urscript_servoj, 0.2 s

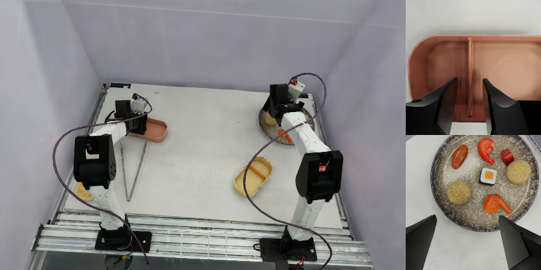R joints 9 113 97 -28 32 29, 519 -297 168, 68 -44 -59, -55 -84 -1, 82. L joints 6 114 74 -8 13 14, 490 327 37, 67 -15 -73, -22 -98 0, 34. Camera -123 32 950, 54 0 -84, 5 -100 3
servoj([0.1535, 1.9706, 1.6868, -0.4948, 0.5656, 0.5056]) # right
rq_move(0) # right
servoj([0.0993, 1.9904, 1.2933, -0.1435, 0.2183, 0.2484]) # left
rq_move(150) # left

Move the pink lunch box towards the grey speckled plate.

servoj([0.0938, 1.9999, 1.2702, -0.0981, 0.2204, 0.2441]) # left
rq_move(149) # left
